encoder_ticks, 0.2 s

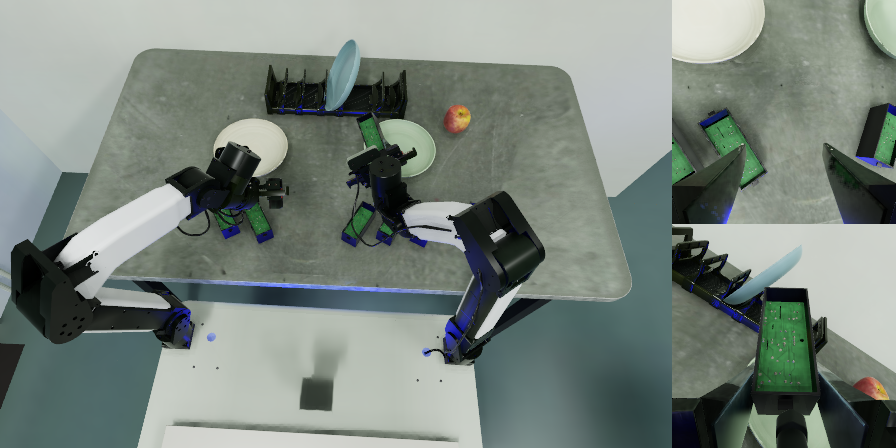R joints 36 98 43 39 28 -23, 428 -108 147, 96 10 -27, 23 -85 48, 40. L joints -35 70 54 -39 -6 -33, 275 135 155, 50 -24 -83, -5 -97 25, 58. Camera -187 -29 920, 47 1 -89, 5 -100 2
2453,3161,2537,2493,2365,1791,40,1651,2848,2662,1609,1980,1669,58

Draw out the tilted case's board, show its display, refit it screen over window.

2487,3125,2489,2597,2350,1666,0,1602,2804,2615,1739,1928,1587,59
